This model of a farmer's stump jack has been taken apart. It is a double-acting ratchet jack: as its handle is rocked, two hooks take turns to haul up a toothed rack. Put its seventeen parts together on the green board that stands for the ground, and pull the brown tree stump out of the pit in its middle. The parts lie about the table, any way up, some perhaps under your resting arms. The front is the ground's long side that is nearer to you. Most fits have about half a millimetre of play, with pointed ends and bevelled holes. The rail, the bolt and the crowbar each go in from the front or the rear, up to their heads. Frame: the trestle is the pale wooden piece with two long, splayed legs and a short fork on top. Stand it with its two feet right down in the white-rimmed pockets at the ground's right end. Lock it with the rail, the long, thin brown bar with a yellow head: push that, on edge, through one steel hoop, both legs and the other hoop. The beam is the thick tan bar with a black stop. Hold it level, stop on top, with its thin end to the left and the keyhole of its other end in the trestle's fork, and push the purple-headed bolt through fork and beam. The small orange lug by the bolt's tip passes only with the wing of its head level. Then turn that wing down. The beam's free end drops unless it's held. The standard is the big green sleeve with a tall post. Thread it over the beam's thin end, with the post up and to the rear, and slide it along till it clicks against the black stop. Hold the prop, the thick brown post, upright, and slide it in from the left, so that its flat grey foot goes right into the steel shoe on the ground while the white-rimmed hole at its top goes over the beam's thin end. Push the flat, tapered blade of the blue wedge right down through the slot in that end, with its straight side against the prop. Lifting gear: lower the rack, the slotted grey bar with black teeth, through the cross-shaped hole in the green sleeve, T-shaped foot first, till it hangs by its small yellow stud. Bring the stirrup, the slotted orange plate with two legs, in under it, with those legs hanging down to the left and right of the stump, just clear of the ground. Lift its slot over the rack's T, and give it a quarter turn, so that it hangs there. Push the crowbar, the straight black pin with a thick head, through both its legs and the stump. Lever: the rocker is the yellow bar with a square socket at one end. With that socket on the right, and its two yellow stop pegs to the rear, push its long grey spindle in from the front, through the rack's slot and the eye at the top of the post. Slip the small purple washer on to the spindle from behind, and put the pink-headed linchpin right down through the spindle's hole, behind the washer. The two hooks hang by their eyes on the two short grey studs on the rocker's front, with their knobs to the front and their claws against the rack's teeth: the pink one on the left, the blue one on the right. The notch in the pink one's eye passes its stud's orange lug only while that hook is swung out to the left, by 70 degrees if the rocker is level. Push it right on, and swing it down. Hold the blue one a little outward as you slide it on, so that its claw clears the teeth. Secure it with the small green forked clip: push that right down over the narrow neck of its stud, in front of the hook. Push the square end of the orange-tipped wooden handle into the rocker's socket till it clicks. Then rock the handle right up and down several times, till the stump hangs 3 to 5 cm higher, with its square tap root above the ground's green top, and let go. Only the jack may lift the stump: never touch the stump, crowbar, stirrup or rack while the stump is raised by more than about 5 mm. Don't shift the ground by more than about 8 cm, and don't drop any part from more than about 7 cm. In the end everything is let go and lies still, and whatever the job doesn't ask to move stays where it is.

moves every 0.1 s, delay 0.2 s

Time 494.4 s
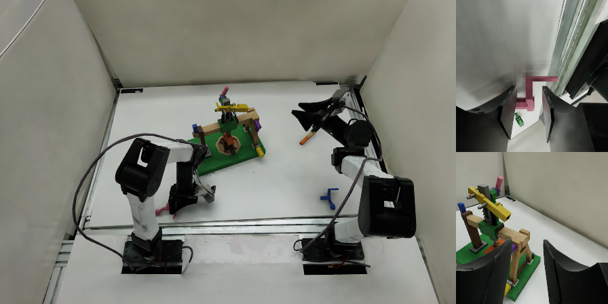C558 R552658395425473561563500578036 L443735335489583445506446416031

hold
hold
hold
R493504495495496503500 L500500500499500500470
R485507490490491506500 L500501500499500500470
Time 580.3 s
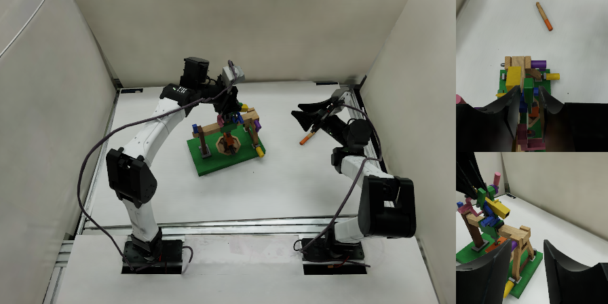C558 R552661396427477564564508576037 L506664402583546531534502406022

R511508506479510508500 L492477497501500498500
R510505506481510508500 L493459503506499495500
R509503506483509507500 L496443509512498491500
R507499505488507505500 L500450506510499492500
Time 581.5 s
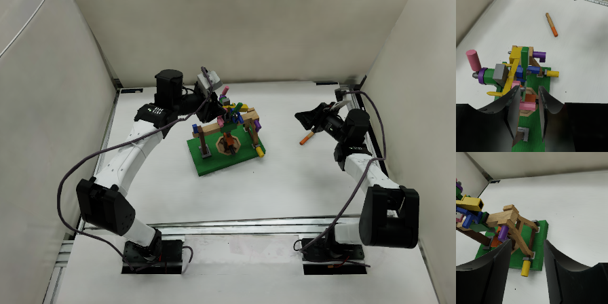C558 R559673402446506584574551544037 L490658390582532547548504412022

R505498501486508503500 L476486485510487484500
R505498501486508502500 L475484482511487484500
R505500501485509502500 L475482482512487483500
R504499501486508502500 L476487482510488484500
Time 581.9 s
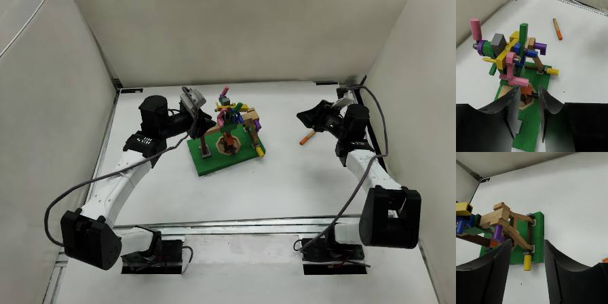C558 R562676403452518586576558530037 L482659382579519558558504419022

R504501502485508502500 L474488480510489483500
R505505502484509502500 L474487479511490483500
R505507503484509501500 L475490479510491484500
R505510503483509501500 L474492477510491484500
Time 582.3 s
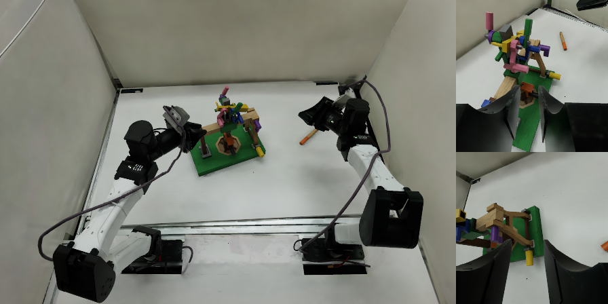C558 R564676404459529586577562515037 L474660373575505566566503425022

R505511503482509500500 L473493477510492484500
R505510502484508500500 L474497479508493485500
R506511502482510500500 L474499481508493487500
R507513502480511499500 L476497482509493489500
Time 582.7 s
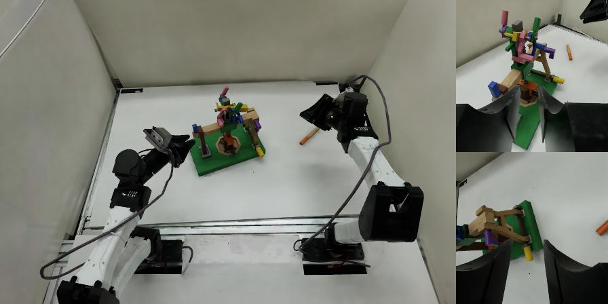C558 R566680405467543584577564498037 L464662365567490574574502433022

R509514503478513498500 L485498488506496491500
R510516503477513497500 L494495493503499494500
R511520501476514496500 L501492498501502495500
R511522500475514495500 L502493500500502496500
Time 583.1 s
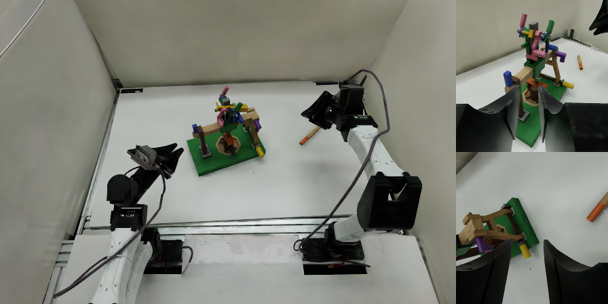C558 R569684407476559577577560478037 L457663361560480577579502439022

R511523499475514494500 L501493500500501497500
R511523498475513493500 L501494501500501497500
R512524498475513492500 L501496501
R512525497475513491500 L501496501
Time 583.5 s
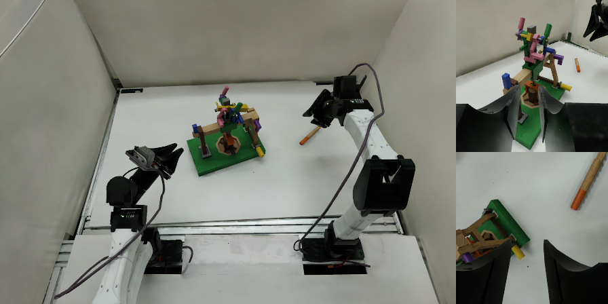C558 R572690410488576564575549456037 L457662360561478576578501438022

R512528497476513489500 L500497501
R512531497476512488500 L500498500
R513535500477512488500 L500498500
R513538503479511487500
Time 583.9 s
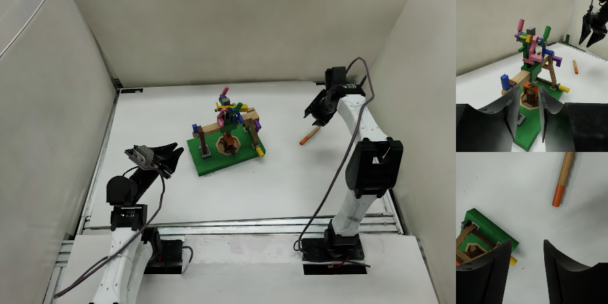C558 R576698412502588547573531439037 L458662360561478576578499437022

R511541504483509489500
R508539503486507490500
R505532502490505492500
R504523504494504494500
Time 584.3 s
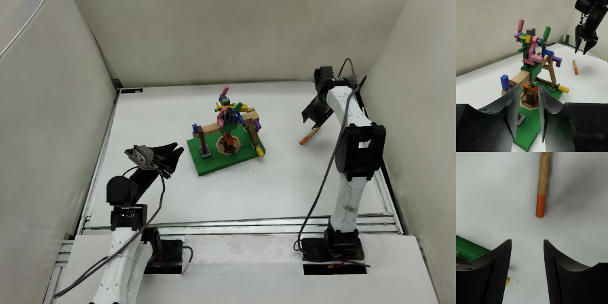C558 R579712415513595530570512429037 L458662360561478576578499437022

R502512503497503495500
R501509500497502496500
R501508499498501497500
R500509497497501497500
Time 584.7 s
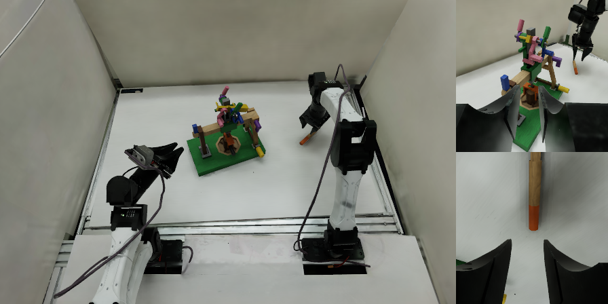C558 R580719416518595524568506427037 L458662360561478576578499437022

R500511496497501497500
R500513495497501497500
R500514494497500498500
R500516493496500498500
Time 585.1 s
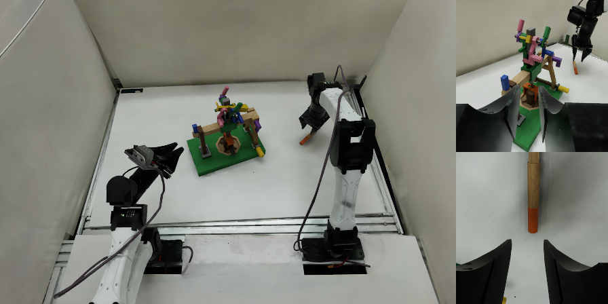C558 R580720416518595523568505427037 L458662360561478576578499437022

R500515493496500498500
R500512495497500498500
R500510495497500498500
R500508495497500498500
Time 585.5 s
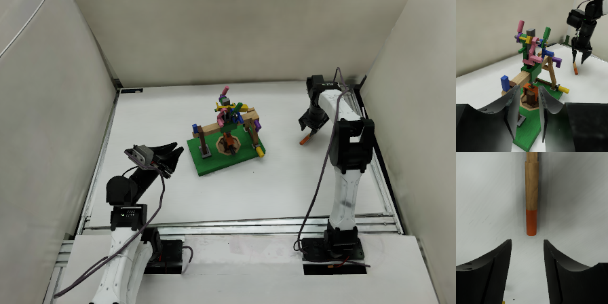C558 R580723415519596522568504427037 L458661360561477576578499437022

R500507495497500498500
R500507495497500498500
R500507495497500498500
R500506495497500498500
R500505496
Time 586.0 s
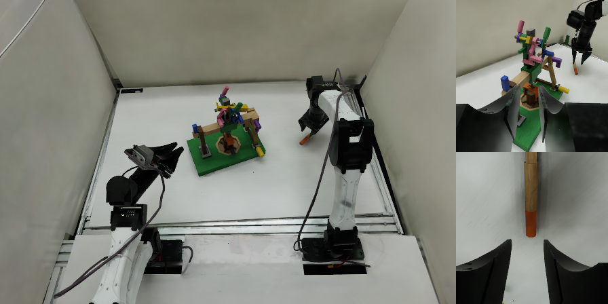C558 R580724415519596522568503427037 L458661360561477576578499437022

R500502496
R500501496
R500500497
R500499497
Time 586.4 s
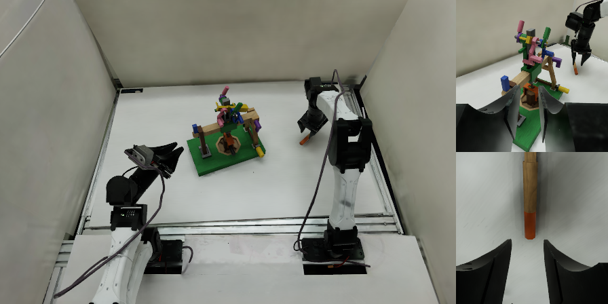C558 R580725415520596521568501427037 L458661360561477576578499437022

hold
hold
hold
hold
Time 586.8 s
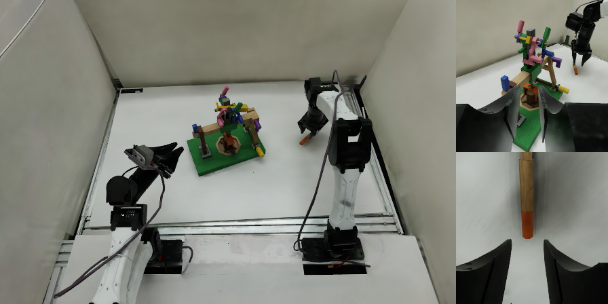C558 R580725414521596519568500426037 L458661360561477576578499437022

hold
R500507503502500500500
R500514504
R500519506503500501500
R500517510504500501500
R500513512505500501500
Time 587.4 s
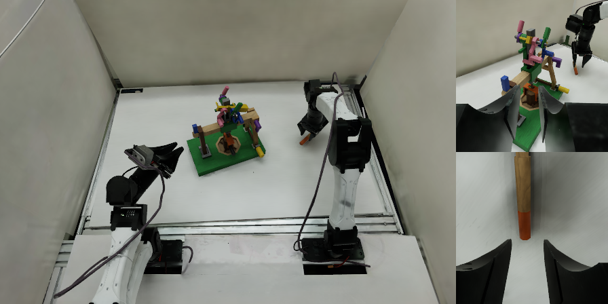C558 R580728413521596518568499426037 L458661360561477576578499437022

R500512509504500501500
R500511506
R500511504502500500500
R500510504501500500500
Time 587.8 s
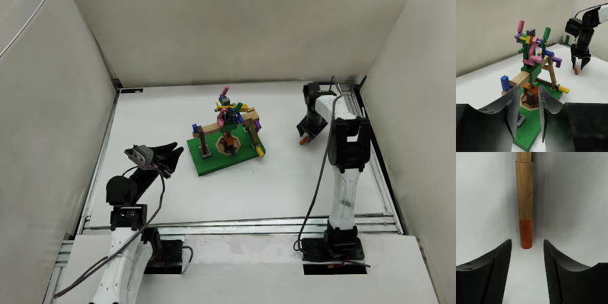C558 R580731413521596519568500426037 L458661360561477576578499437022

R500510504
R500510504
R500509504
R500506504
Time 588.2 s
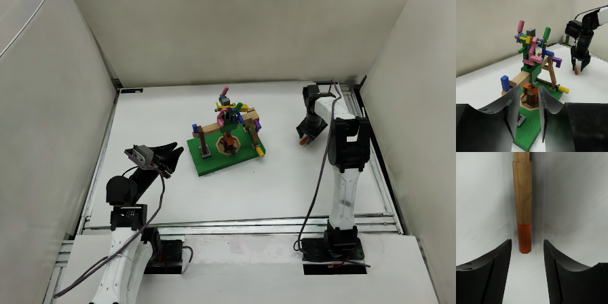C558 R580734413521596519568500426037 L458661360561477576578499437022

R500504505
R500504504
R500503504
R500503504
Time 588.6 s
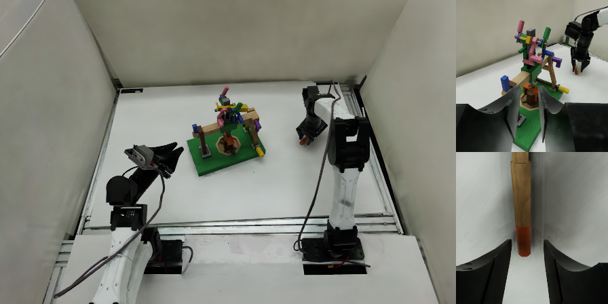C558 R580734413521596519568500426037 L458661360561477576578499437022

R500502503
R500502502
hold
hold
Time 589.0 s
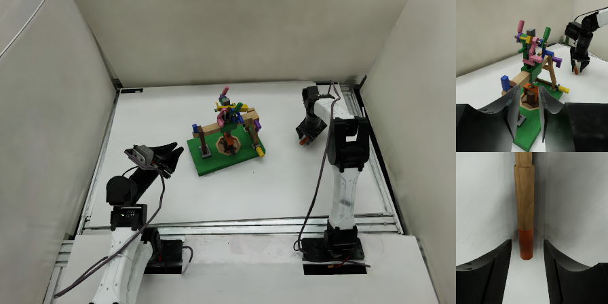C558 R580735414520596520568501426037 L458661360561477576578499437022

hold
hold
R500499500500500500463
R500500500500500500463
